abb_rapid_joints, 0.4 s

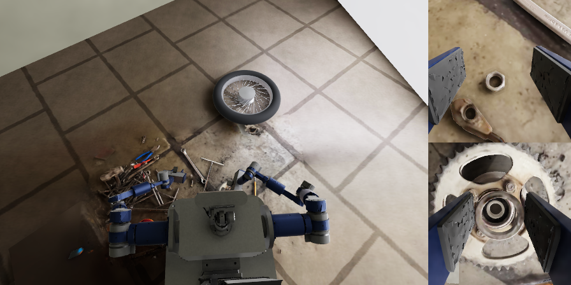R joints -66 75 35 -86 33 75 -20, 332 -106 120, 9 24 -97, 94 -34 1, 40. L joints -110 -68 163 -73 -165 -40 105, 501 246 67, 62 -14 -77, -22 -98 0, 54. Camera -140 31 1600, 49 -3 -87, -6 -100 0
T_ROB_R: MoveAbsJ [-65.7,75.5,35.0,-86.1,32.6,75.1,-20.0], vmax, fine, tool0;
T_ROB_R: g_MoveTo 39.6;
T_ROB_L: MoveAbsJ [-110.5,-68.0,163.5,-72.6,-164.6,-39.7,104.8], vmax, fine, tool0;
T_ROB_L: g_MoveTo 53.9;

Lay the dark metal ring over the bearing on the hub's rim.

T_ROB_R: MoveAbsJ [-67.9,75.6,34.8,-82.2,31.5,70.2,-21.7], vmax, fine, tool0;
T_ROB_R: g_MoveTo 0.0;
T_ROB_L: g_MoveTo 54.2;
